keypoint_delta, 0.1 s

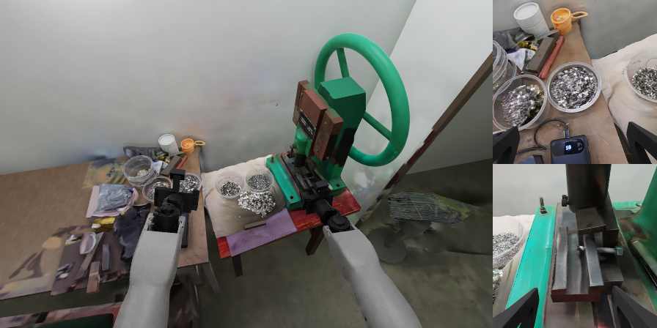R 243 811 521, -25 33 91, 96 0 27, 60. L -229 707 451, -9 59 81, 98 18 -2, 90. Base. Camera 914, 0 78 63, 100 0 0

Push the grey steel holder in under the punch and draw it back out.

R499500495494499499503500502 L500500500496499500504501500 B500500500
